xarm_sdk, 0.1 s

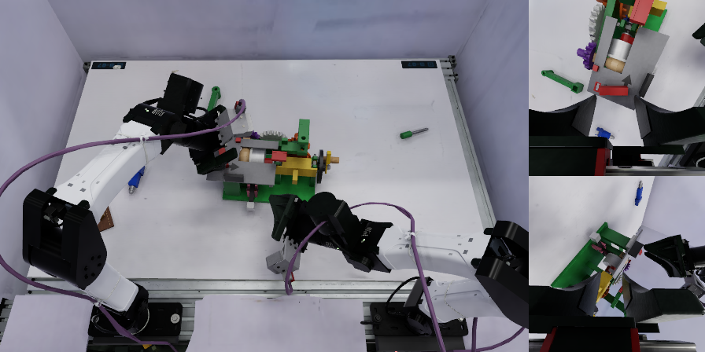R 225 -5 129, 40 76 -50, 11 51 86, 39. L 342 125 169, 28 -55 -79, -96 -24 -17, 70. Camera -155 3 955, 48 2 -88, 0 -100 -2
right.set_servo_cartesian([225.3, -5.0, 128.6, 120.5, 6.9, 156.4])
right.set_gripper_position(398)
left.set_servo_cartesian([342.1, 124.9, 169.1, -167.8, -36.1, -83.2])
left.set_gripper_position(710)

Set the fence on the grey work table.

right.set_gripper_position(402)
left.set_servo_cartesian([348.1, 121.1, 160.1, -166.9, -36.4, -84.0])
left.set_gripper_position(715)
